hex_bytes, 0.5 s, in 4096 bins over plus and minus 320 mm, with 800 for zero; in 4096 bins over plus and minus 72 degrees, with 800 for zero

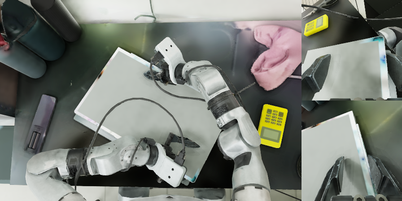R -52 821 215, -74 62 25, 59 44 68, 38. L 46 786 -35, 81 57 -16, -40 32 -86, 82. Camera 847, -6 99 15, 100 6 0

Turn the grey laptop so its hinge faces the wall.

8B38B85D780A8448D39037F76868C692B78375900F
